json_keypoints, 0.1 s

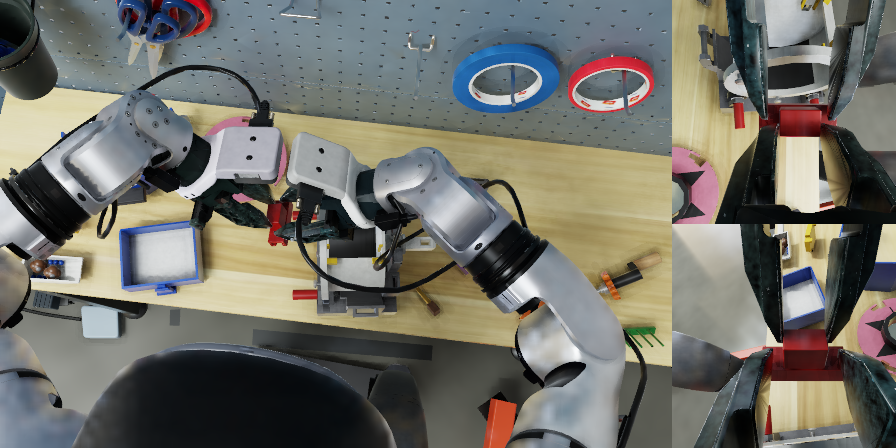R 255 55 186, -16 81 -57, 97 3 -23, 37. L 254 77 192, -16 -61 -78, -97 -4 24, 23. Camera 105 -19 811, 23 3 -97, 14 -99 0
{"right": {"points": [273.4, -42.4, 254.3, 226.9, 54.1, 193.0, 282.4, 55.6, 179.8]}, "left": {"points": [274.3, 149.7, 285.0, 233.5, 76.2, 196.6, 275.4, 77.9, 186.5]}}

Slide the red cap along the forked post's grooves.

{"right": {"points": [272.4, -41.1, 253.2, 224.6, 54.9, 192.1, 281.1, 56.9, 178.6]}, "left": {"points": [274.0, 149.7, 284.9, 244.6, 76.6, 193.9, 264.0, 77.4, 189.2]}}
